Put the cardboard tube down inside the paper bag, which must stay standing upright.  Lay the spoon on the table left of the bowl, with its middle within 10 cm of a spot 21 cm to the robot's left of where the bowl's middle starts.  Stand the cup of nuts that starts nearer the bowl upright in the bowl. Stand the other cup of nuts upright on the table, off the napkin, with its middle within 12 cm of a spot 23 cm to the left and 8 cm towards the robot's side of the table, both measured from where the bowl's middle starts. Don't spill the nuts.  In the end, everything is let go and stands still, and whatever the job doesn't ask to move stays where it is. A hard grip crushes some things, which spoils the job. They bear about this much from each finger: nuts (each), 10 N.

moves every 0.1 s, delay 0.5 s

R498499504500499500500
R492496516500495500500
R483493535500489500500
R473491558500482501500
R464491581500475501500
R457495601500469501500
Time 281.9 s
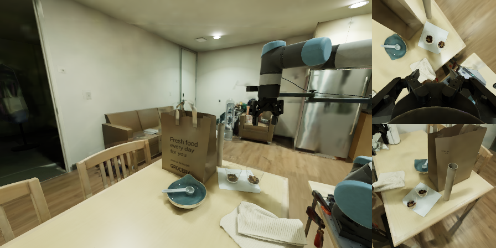C514 R581537394501600498597499523085

R452502617500465501500
R463504594500472501500
R462512600500471501500
R464519602500470501500
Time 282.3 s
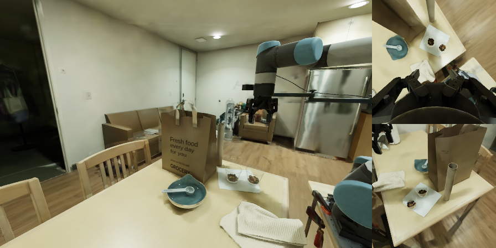C514 R577535401501600499595499531085

R464526607501469500500
R466531605501470500500
R472532593501473500500
R479527572500479500500
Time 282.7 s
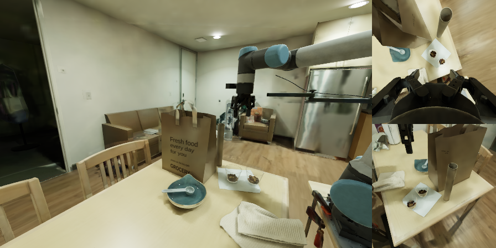C514 R567534425501600499584500554085

R487520548500486500500
R493513529500492500500
R497508515500496500500
R499505507
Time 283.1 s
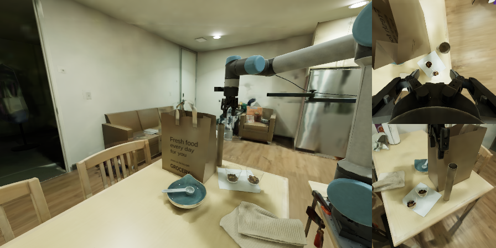C514 R560538447500600500570500571085

R500503504
R501502502
R501502501
hold
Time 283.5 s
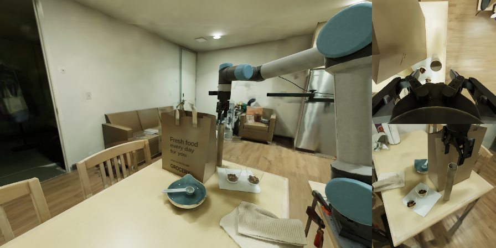C514 R555544463500600500557500582085

hold
hold
hold
R500506499499500500477
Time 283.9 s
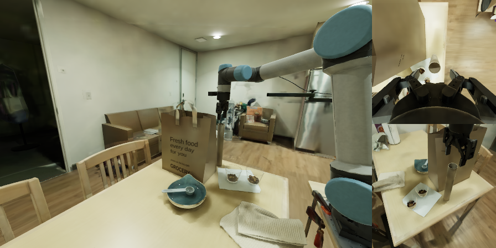C514 R554545465500600500556500583085

R499512499499500500477
R499518500499500500477
R499522500
R499524500500500500488
R499525500
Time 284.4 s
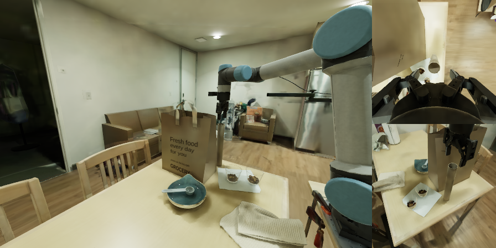C514 R555545465500600500556500583085

R499520500
R500514499
R500509499
R500505499
